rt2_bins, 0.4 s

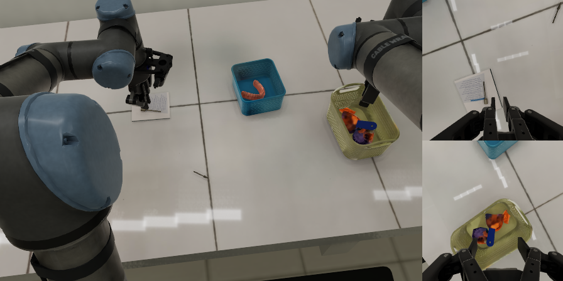R 589 -352 149, 0 0 -100, 93 -38 0, 73. L 612 218 86, 0 -1 -100, -98 20 0, 18. Camera 8 -11 855, 53 5 -85, 3 -100 -4

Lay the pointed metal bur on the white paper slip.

0 128 128 128 128 128 128 41 60 74 126 128 127 95 205
